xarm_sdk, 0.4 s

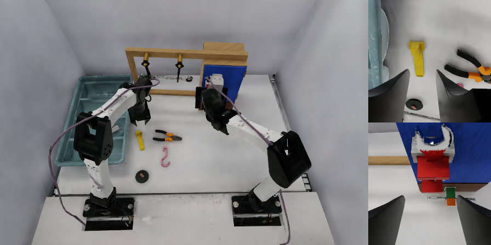R 425 -124 198, 93 -5 -36, -5 -100 0, 77. L 363 197 98, 23 16 -96, 26 -96 -10, 40. Camera -167 10 942, 53 -2 -85, -2 -100 1
right.set_servo_cartesian([425.1, -124.2, 198.0, -179.6, -68.7, -3.3])
right.set_gripper_position(708)
left.set_servo_cartesian([363.2, 196.8, 97.6, -174.3, -15.1, 13.8])
left.set_gripper_position(370)

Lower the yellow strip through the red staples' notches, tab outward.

right.set_gripper_position(718)
left.set_servo_cartesian([355.4, 207.0, 82.9, -171.2, -13.3, 14.4])
